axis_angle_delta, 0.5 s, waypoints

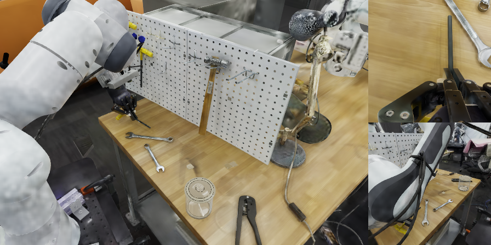R 409 421 38, 22 -56 -80, -94 -33 -3, 7. Camera 114 -449 756, 41 65 -64, 84 -54 0

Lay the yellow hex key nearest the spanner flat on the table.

position: 0.3 0.1 -1.0; rotation: -0.69 0.64 0.33 2.1; gripper: 0.0
